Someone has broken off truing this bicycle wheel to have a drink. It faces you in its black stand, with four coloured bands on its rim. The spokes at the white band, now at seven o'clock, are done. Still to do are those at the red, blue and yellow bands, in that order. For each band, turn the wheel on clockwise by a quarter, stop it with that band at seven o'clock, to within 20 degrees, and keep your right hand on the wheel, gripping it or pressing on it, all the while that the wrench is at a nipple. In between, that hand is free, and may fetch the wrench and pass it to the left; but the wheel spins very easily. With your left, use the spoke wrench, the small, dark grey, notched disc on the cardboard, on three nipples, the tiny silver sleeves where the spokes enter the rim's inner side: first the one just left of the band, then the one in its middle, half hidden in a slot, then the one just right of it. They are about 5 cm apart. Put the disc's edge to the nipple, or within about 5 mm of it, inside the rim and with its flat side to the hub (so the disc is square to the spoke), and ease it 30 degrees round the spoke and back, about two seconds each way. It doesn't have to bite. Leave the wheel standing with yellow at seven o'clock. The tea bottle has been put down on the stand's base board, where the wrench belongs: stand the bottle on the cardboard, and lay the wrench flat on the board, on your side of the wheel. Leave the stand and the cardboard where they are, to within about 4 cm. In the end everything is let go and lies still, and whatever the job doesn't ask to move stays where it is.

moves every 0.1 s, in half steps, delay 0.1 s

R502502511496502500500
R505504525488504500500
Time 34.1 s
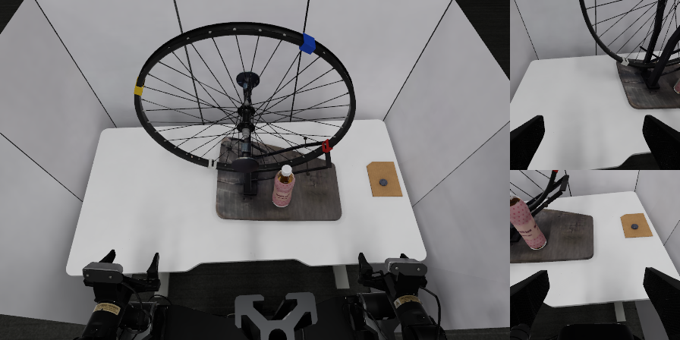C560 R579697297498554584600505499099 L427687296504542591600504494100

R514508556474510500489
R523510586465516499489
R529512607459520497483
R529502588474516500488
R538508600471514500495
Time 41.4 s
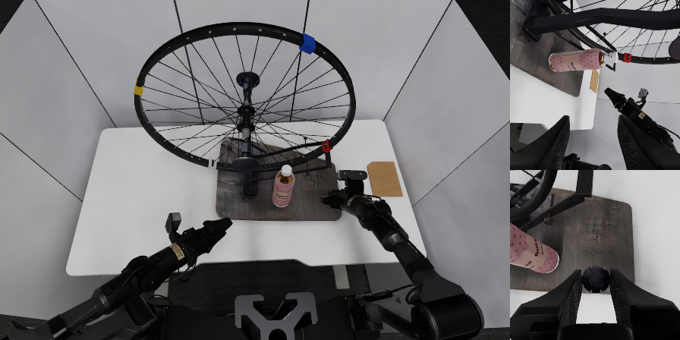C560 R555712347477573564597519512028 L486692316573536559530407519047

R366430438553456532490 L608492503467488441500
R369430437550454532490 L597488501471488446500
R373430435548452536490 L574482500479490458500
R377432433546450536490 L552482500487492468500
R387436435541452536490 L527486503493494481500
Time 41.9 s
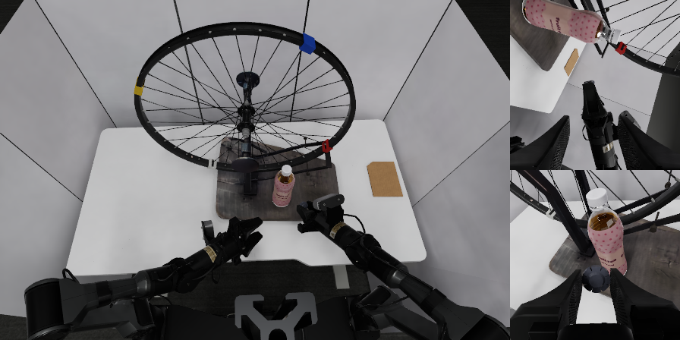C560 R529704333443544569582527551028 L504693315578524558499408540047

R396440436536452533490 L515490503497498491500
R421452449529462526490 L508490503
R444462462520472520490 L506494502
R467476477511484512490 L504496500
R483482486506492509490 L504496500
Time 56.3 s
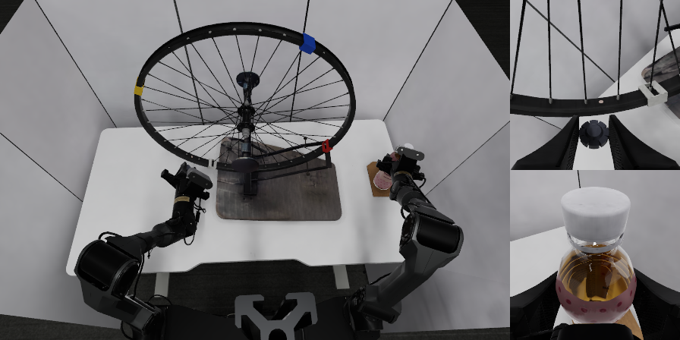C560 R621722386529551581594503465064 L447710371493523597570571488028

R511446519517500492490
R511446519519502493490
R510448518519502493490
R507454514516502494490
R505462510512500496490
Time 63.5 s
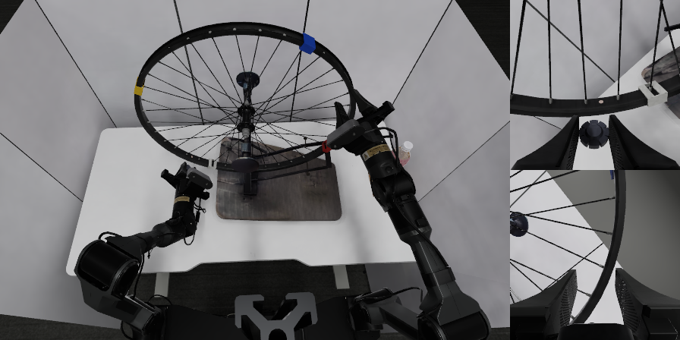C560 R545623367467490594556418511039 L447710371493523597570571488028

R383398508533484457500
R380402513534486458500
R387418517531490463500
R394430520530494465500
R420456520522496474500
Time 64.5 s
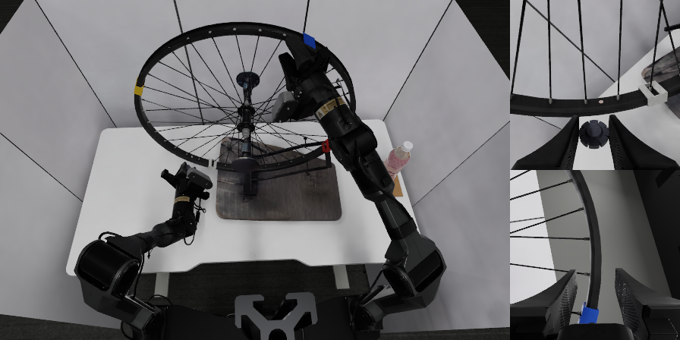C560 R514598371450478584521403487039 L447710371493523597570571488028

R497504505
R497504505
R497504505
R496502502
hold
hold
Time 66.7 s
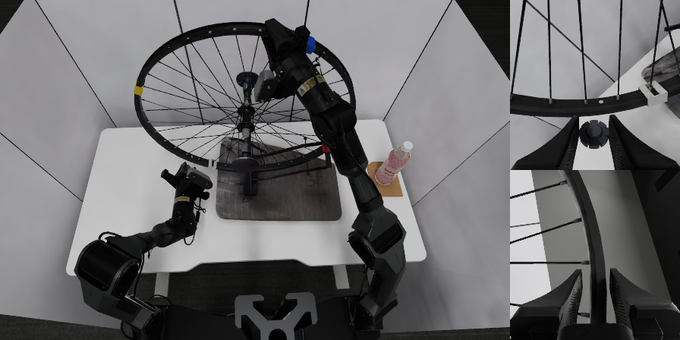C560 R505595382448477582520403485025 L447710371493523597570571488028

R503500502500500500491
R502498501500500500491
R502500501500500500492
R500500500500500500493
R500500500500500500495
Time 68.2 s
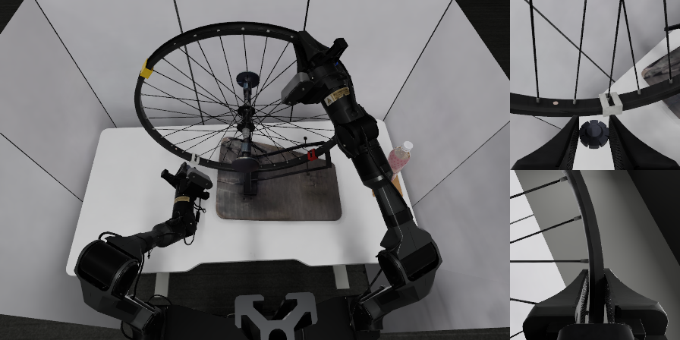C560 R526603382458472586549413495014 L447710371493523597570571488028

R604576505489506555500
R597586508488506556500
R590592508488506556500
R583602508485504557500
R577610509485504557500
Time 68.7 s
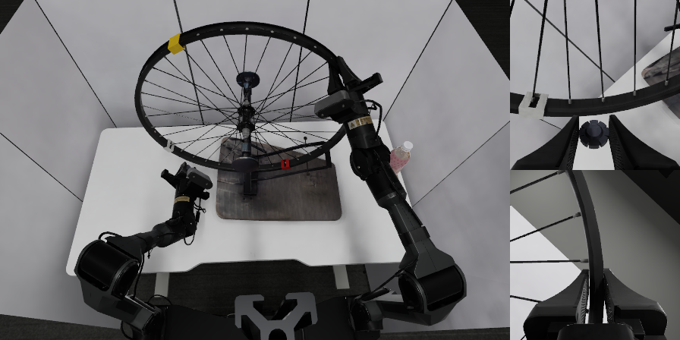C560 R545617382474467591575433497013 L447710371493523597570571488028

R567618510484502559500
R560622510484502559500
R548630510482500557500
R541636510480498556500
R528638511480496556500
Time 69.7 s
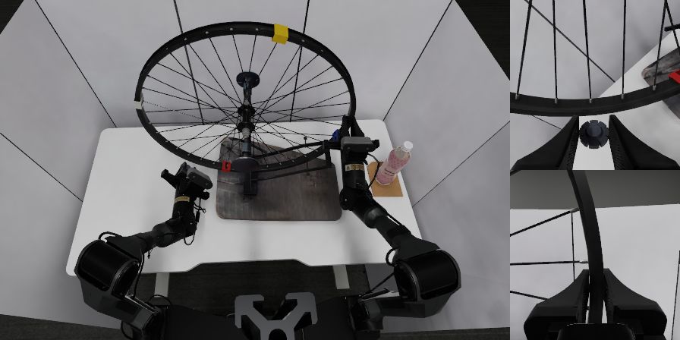C560 R563667384500478598600503501013 L447710371493523597570571488028

R476604508485492545500
R475584505490494538500
R478558505493494526500
R483538504495496518500
R486520503498496511500
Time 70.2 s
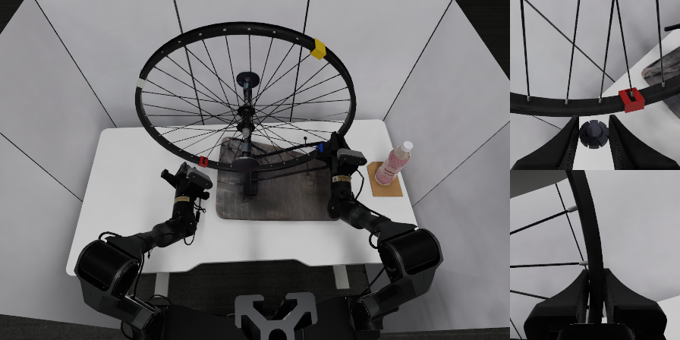C560 R560685384502487599595530501013 L447710371493523597570571488028

R487508501500496507500
R490504501
R492502502
R492502502
R492500502
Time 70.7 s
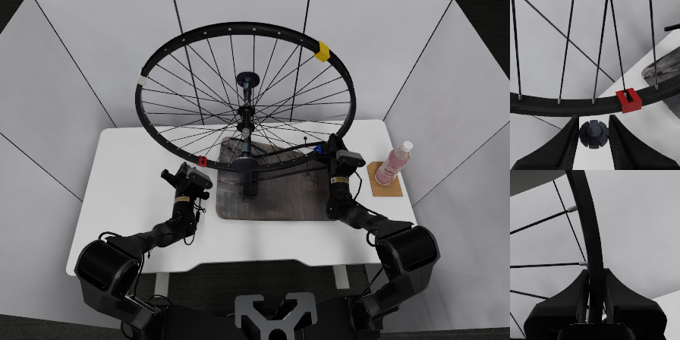C560 R559687384502488599595532502013 L447710371493523597570571488028

R493500500
R493498500
R494498501
R497496501
R497496501
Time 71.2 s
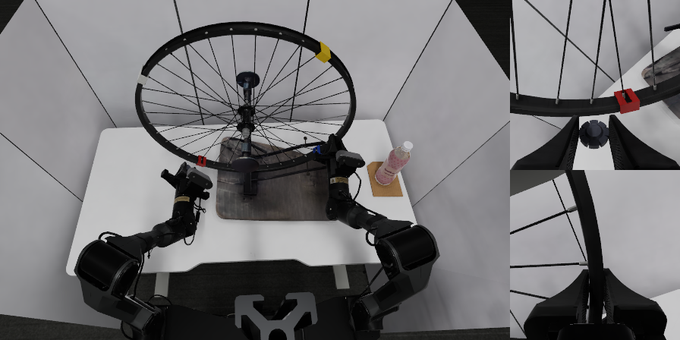C560 R559687384502488599594533502013 L447710371493523597570571488028

R497496501
R497496501
R497496501
R497496501
R497494501
R499494502
R499496502 L500500507504496500490
R499496502 L500500514509492501490
R497494501 L499500531517484499490
R497494501 L502500542524476499490
R497494501 L504498543523478498490
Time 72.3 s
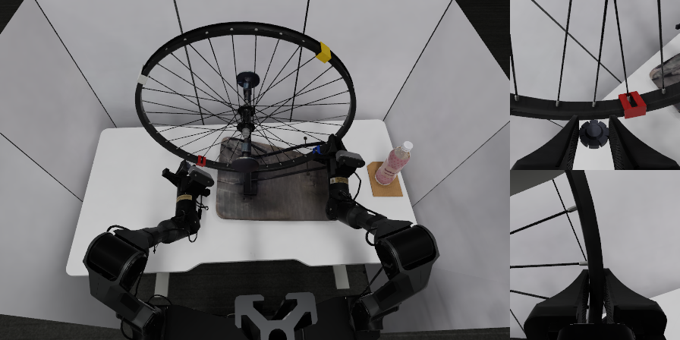C560 R559688384502488599594534502013 L447710375485516598569572499028

R499496502 L501498536520480499490
R499494502 L499498523514488497490
R497494501 L500498512508494498490
R497494501 L501498503502500497490
R497494501 L502498501499502497490
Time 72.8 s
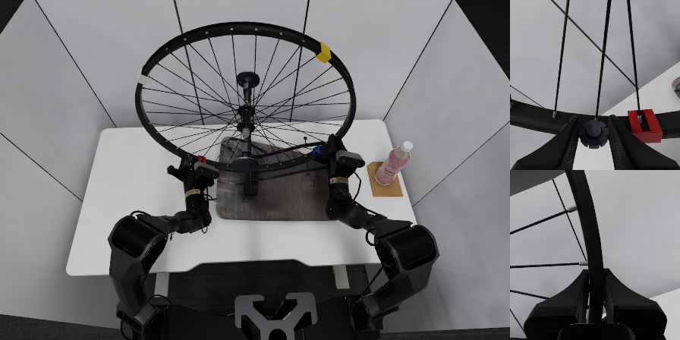C560 R559688384502488599594534502013 L447711381477508597568572511028

R499494502 L500498500494506498490
R499494502 L502498501491510499490
R497494501 L501498498487514499490
R497494501 L499498497483516501490
R497494501 L499498497482518503490
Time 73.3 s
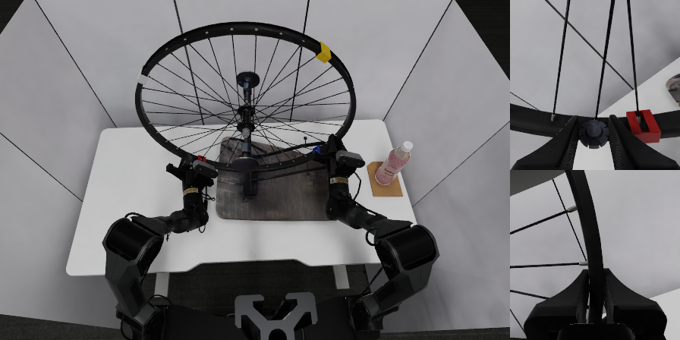C560 R559688384502488599594534502013 L447711381482512598570571504028

R499496502 L499498497481520504490
R499496502 L499498497481520504490
R497496501 L499496497482520503490
R497494501 L499496497480520501490
R497494501 L502498497480520501490
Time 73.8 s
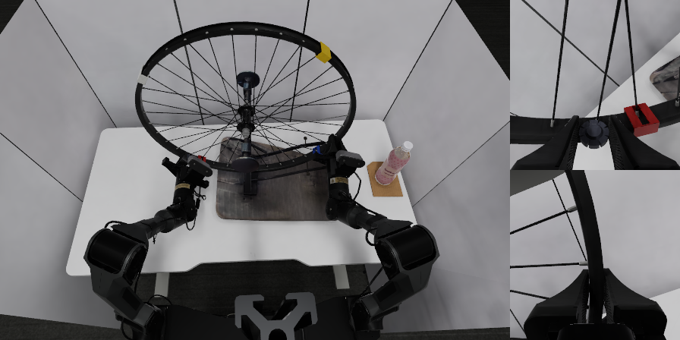C560 R559688384502488599594534502013 L446710381495526596569571485028

R499496502 L504496498480522501490
R499496502 L503496499480522501490
R497496501 L501496498480520501490
R497494501 L502494497480518501490
R497494501 L502494497482514503490
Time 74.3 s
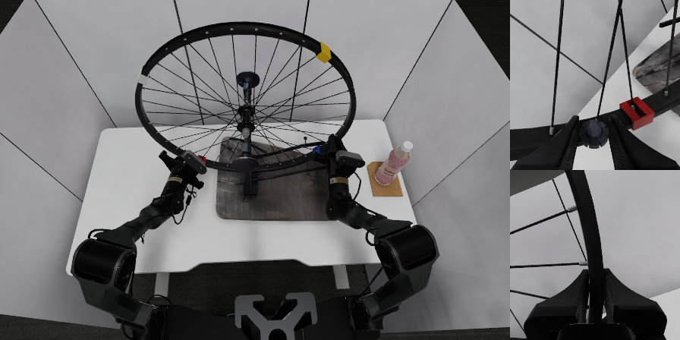C560 R559688384502488599594534502013 L446710381507539592564569466028

R500496500 L502496497483512501490
R500494500 L502496497488508500490
R499496502 L500496496491506499490
R497494501 L500496496497502498490
R497494501 L500494496501498498490
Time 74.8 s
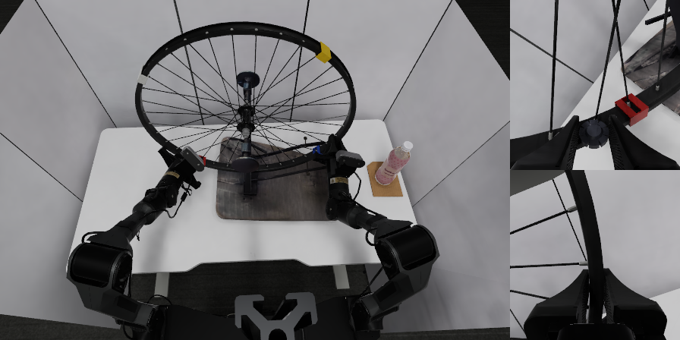C560 R559688384502488599594534502013 L446710381512546588561566457028

R497494501 L500494496506496499490
R497496501 L499494497511492498490
R497496501 L502498497514490497490
R499496502 L504502493517488496490
R500494500 L504508493517484499490
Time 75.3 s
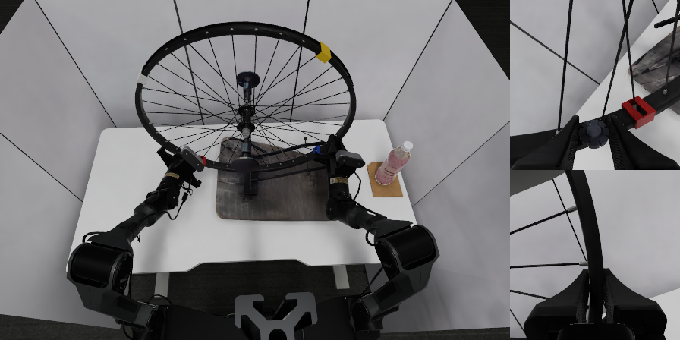C560 R559688384502488599594534502013 L445708381509540591564568464028

R500494500 L504512493517482499490
R497496501 L503514495517482499490
R497496501 L502512494516482498490
R497494501 L502510494517482499490
R499496502 L502510494516482501490
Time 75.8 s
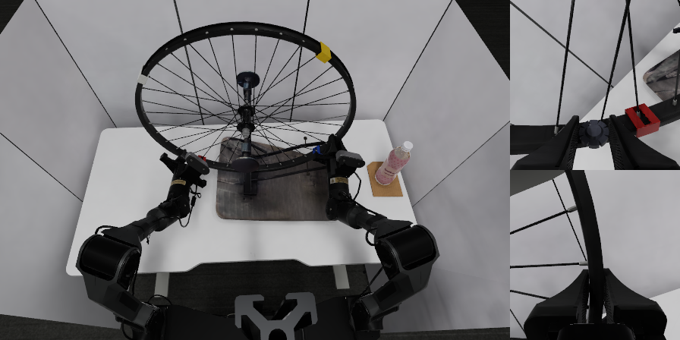C560 R559688384502488599594534502013 L446708381497526597568571483028

R499496502 L502512494516480501490
R497494501 L502512494516480501490
R497494501 L502512494516482501490
R497496501 L502512494514482500490
R499496502 L503512495513484499490
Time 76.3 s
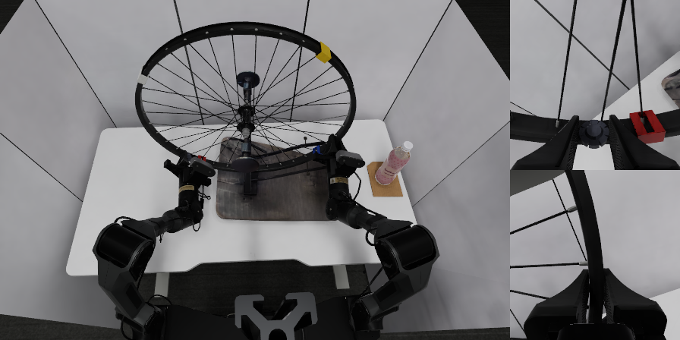C560 R559688384502488599594534502013 L446709381484513598569573502028

R499496502 L502510497511486498490
R499494502 L504502498509492497490
R497494501 L504500498508494498490
R497496501 L504500493506496499490
R497496501 L506500490
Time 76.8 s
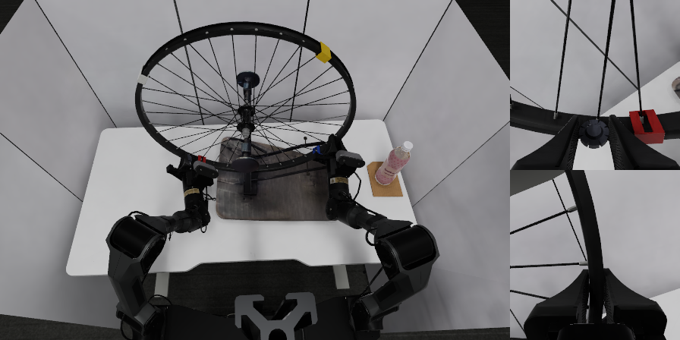C560 R559688384502488599594534502013 L446711381477508597569572510028

R499496502 L518508483503500492490
R497494501 L527516477501500487490
R497494501 L541532477500500478490
R499496502 L549546479497498475490
R500494500 L543544485498498477490
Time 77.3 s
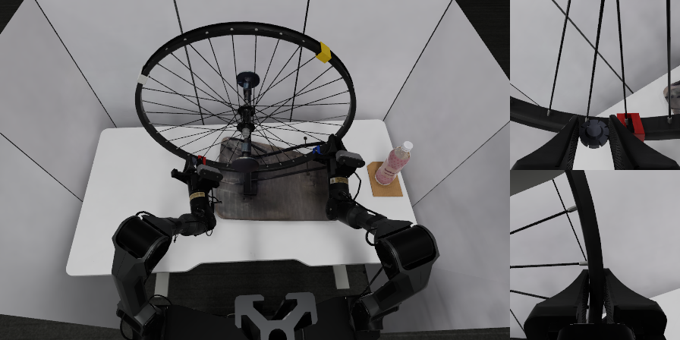C560 R559688384502488599594534502013 L452714378478509597575565512028

R499494502 L534532491499498480490
R497496501 L519514493501500487490
R497496501 L509506497502500494490
R497494501 L505502496
R497496501 L505502496
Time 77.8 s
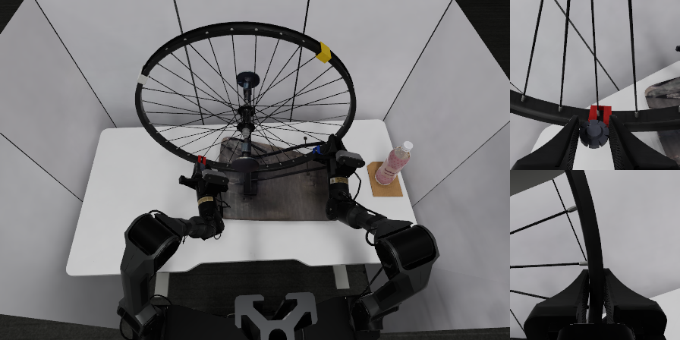C560 R559688384502488599594534502013 L456717377478511597580559512028

R499496502 L504502498
R500494500 L504502498
R499494502 L504502498
R497496501
R497496501
R497494501
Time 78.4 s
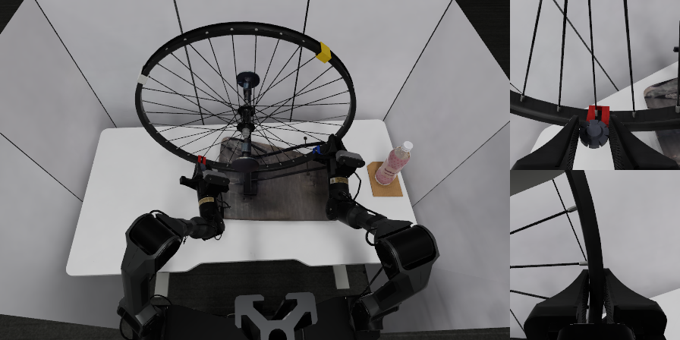C560 R559688384502488599594534502013 L457717377478511597580559512028

R499494502
R499496502
R497494501
R497494501 L501500506
R497494501 L500500512
R499496502 L499502521498498499490
R499496502 L497502527
R499494502 L498504522
R497494501 L495508516
R497494501 L496508509
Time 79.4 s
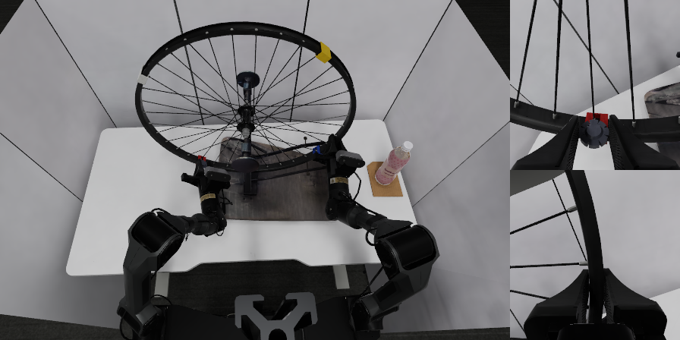C560 R559688384502488599594534502013 L457717380477510597581557513028

R497496501 L496506507494504501490
R497496501 L497504505492508502490
R497494501 L497502505491512503490
R500494500 L496498502489518502490
R499494502 L496498500486520503490
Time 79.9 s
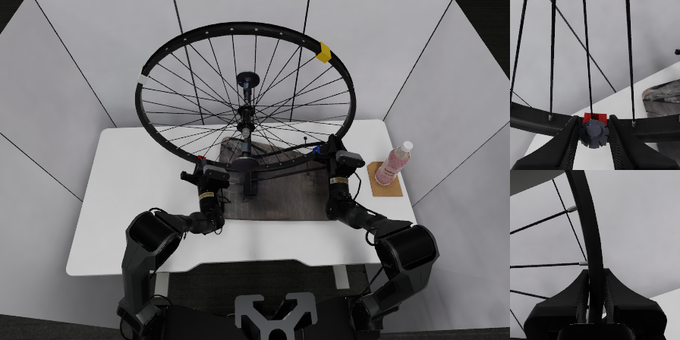C560 R559688384502488599594534502013 L457718381481513597581558508028

R499496502 L496500500483522504490
R497494501 L497502498482524503490
R497496501 L497502498481524504490
R497496501 L497502498482524505490
R499494502 L497502498483524504490
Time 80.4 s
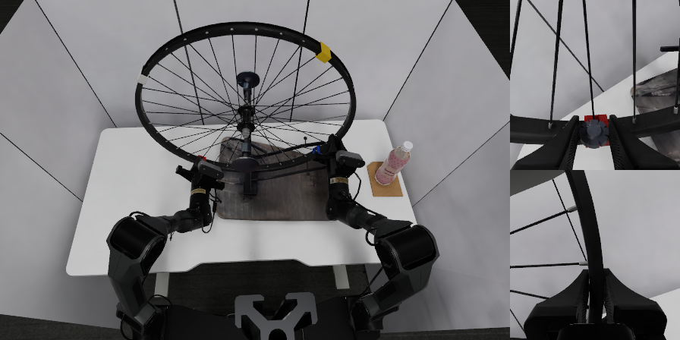C560 R559688384502488599594534502013 L456717381494522597581558491028

R499494502 L496502495483524504490
R497494501 L496504495482524503490
R497496501 L496504495482524503490
R499496502 L496504495482522503490
R500494500 L496500495482522503490
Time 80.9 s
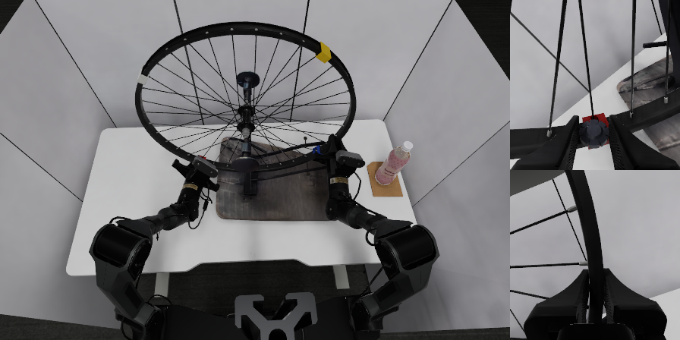C560 R559688384502488599594534502013 L456717381509533594578557473028

R499494502 L497496498483518504490
R497496501 L497492501488516504490
R497494501 L497492501491510503490
R497494501 L494494501493508503490
R497496501 L493494500499502502490
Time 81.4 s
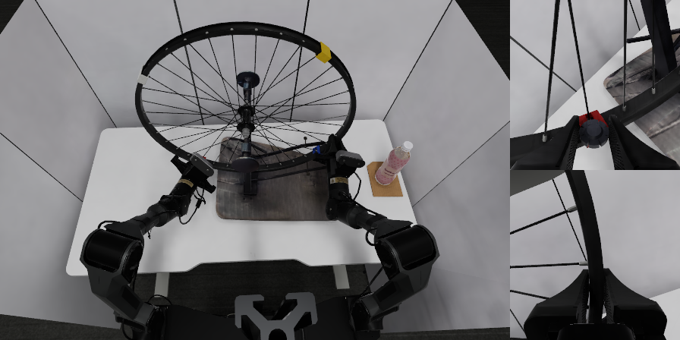C560 R559688384502488599594534502013 L456717381519542589573554459028

R497494501 L493492500
R500494500 L493492500506494499490
R500496500 L493492500510490499490
R499496502 L496494500513486499490
R497494501 L500502496514484500490
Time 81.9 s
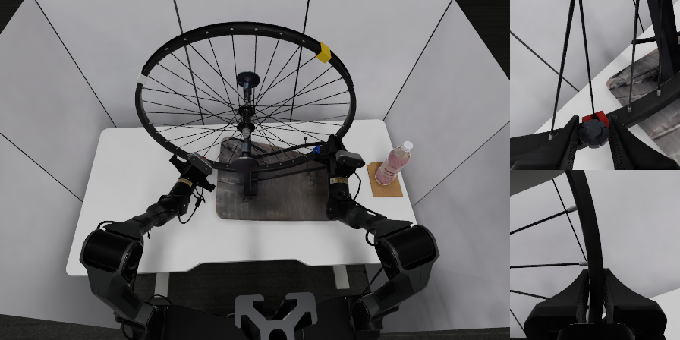C560 R559688384502488599594534502013 L455716381516538591575555464028

R497494501 L500508496513480501490
R497494501 L499510494513478501490
R497494501 L499510494513478501490
R499496502 L496510495513478501490
R500494500 L496510495512478503490
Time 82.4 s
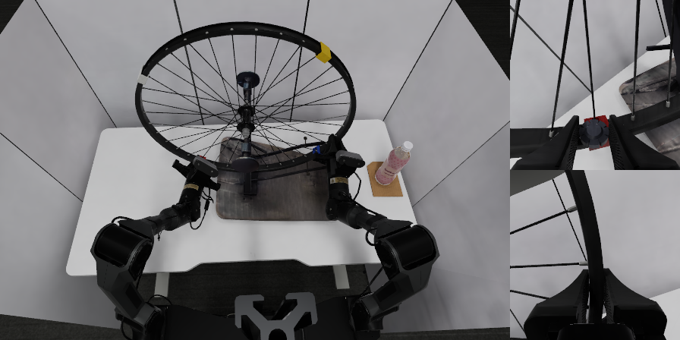C560 R559688384502488599594534502013 L456716381503528596580557481028

R499494502 L497510493512478503490
R497496501 L499508494512478503490
R497494501 L499504497513478501490
R497494501 L500500500516480501490
R497494501 L502498501516480501490
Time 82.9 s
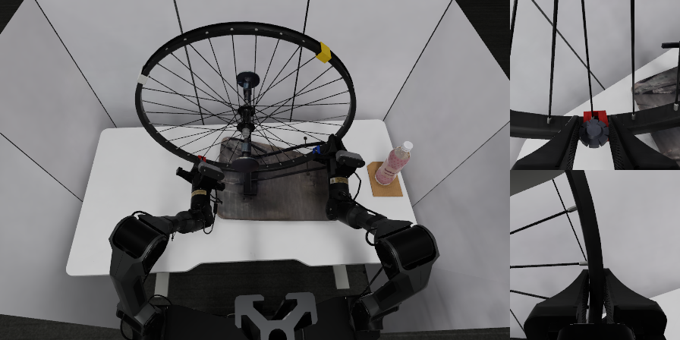C560 R559688384502488599594534502013 L456718380488519597581558499028

R497496501 L502498501513482501490
R499496502 L502498501512484500490
R500494500 L500498500509488501490
R500494500 L500498500506492502490
R497496501 L503498495
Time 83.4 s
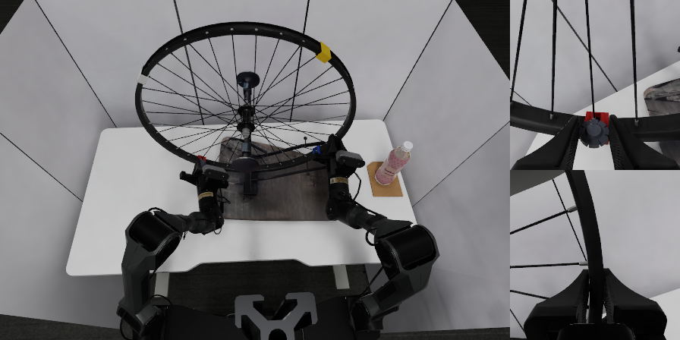C560 R559688384502488599594534502013 L456718381478512597581558511028

R497494501 L504498491
R497494501 L515504484499502497490
R499496502 L523510479498506492490
R499496502 L538520477495510482490
R499494502 L549528479495512475490
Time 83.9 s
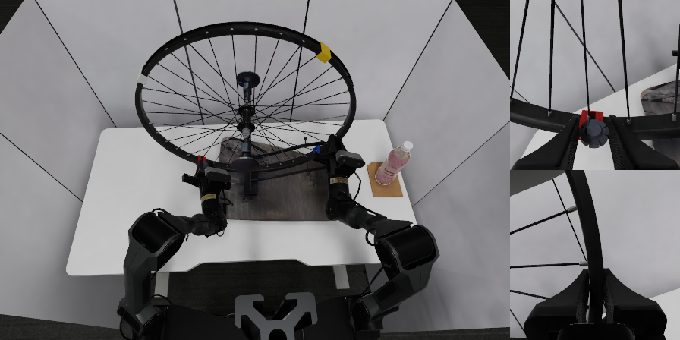C560 R559688384502488599594534502013 L460719378479512597583554511028

R497494501 L546528484493510477490
R497494501 L538528489493510481490
R497494501 L523524493492506490490
R497494501 L512518496493504496490
R497494501 L509512497
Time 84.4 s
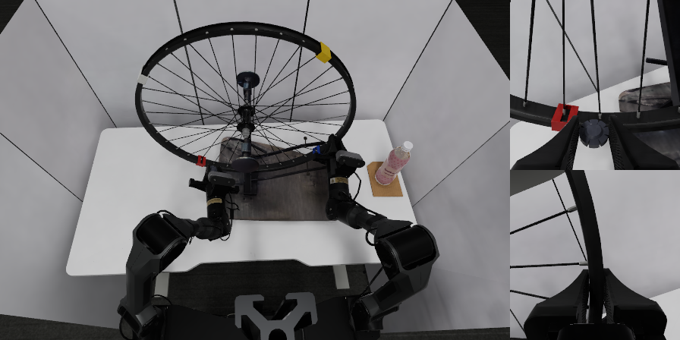C560 R559688384502488599594534502013 L465721377485516598589544506028

R499496502 L507510497
R500494500 L507508497
R500494500 L507508497
R497494501 L506508499
R497494501 L503506499
R497494501
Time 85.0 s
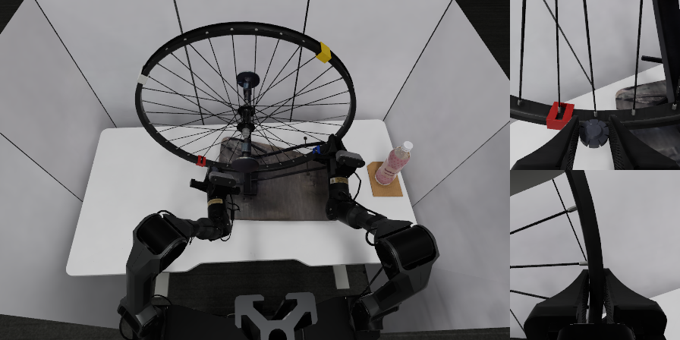C560 R559688384502488599594534502013 L466723376486518597590544505028

R499494502
R500494500
R499494502
R497494501
R497494501 L500500507
R497494501 L500500512
R497494501 L499500521502500501490
R497494501 L496500528
R500494500 L494498525
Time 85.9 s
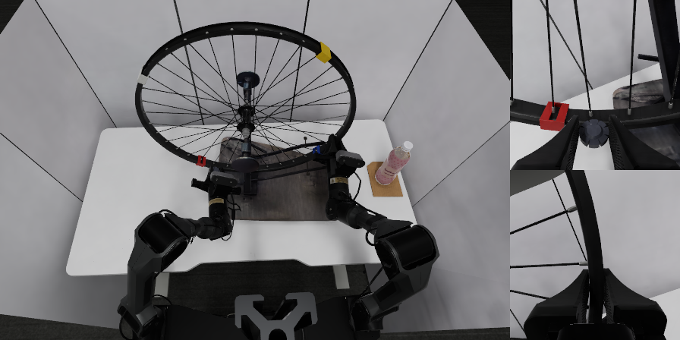C560 R559688384502488599594534502013 L467724378487518597590544504028

R500496500 L493498519
R499496502 L495496511
R497494501 L495496508500502500490
R497494501 L496496507499506502490
R497496501 L494494506497510501490
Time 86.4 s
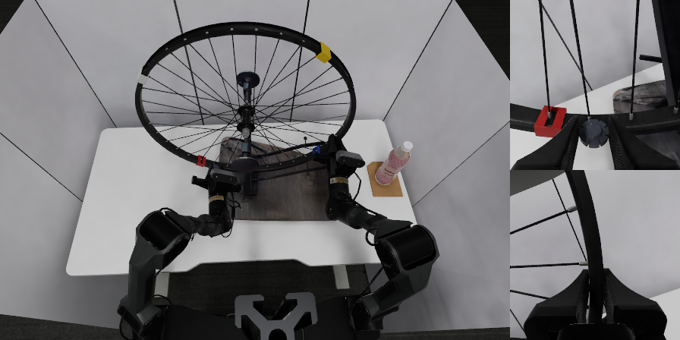C560 R559688384502488599594534502013 L467724380488519597590544503028

R497494501 L491492503494514501490
R499494502 L489492502492518502490
R500494500 L490492501490520501490
R499496502 L490492501490522501490
R497494501 L491492499490522501490
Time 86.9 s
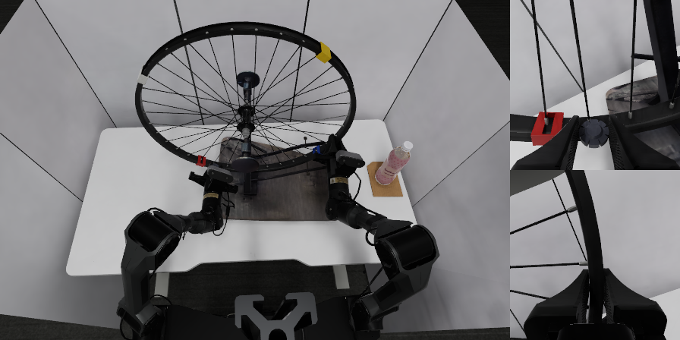C560 R559688384502488599594534502013 L467724380499524597589544490028

R497494501 L491494499490522501490
R497494501 L493494500490522501490
R499494502 L493494500492524502490
R499496502 L491494499492524502490
R497494501 L491494499491524503490
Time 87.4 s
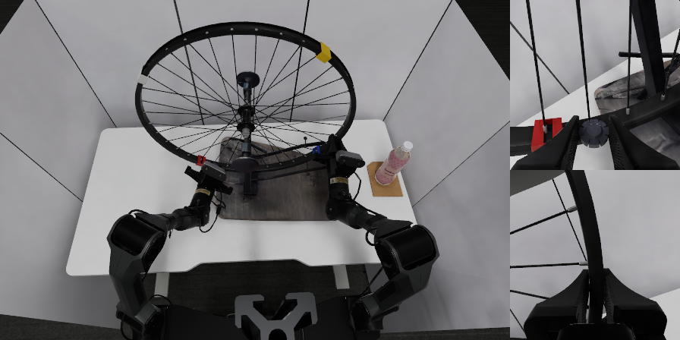C560 R559688384502488599594534502013 L466724381517532593585543470028

R497494501 L491492499489522502490
R497494501 L491492499489522502490
R500494500 L492490502492518502490
R500494500 L494488506494514501490
R499496502 L494486506497510501490
